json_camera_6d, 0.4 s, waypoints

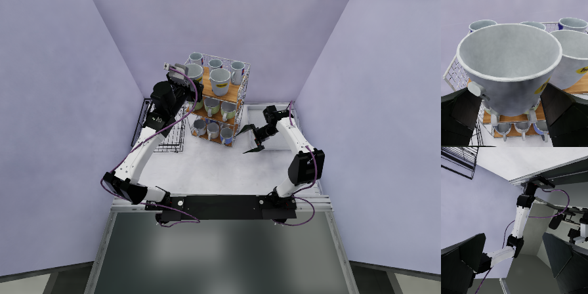R 111 -18 821, -75 42 51, 43 90 -12, 91. L -115 -272 697, 38 -84 38, 92 34 -17, 77. Camera 956, -1 -50 -87
{"right": {"position": [0.111, -0.018, 0.821], "rotation": [0.502, -0.128, 0.855, 0.426, 0.897, -0.116], "gripper": 0.091}, "left": {"position": [-0.115, -0.272, 0.697], "rotation": [-0.011, -0.420, -0.908, 0.923, 0.345, -0.171], "gripper": 0.077}}

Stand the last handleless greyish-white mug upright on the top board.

{"right": {"position": [0.111, -0.018, 0.821], "rotation": [0.502, -0.127, 0.855, 0.425, 0.898, -0.116], "gripper": 0.091}, "left": {"position": [-0.119, -0.290, 0.705], "rotation": [-0.033, -0.420, -0.907, 0.938, 0.301, -0.173], "gripper": 0.036}}
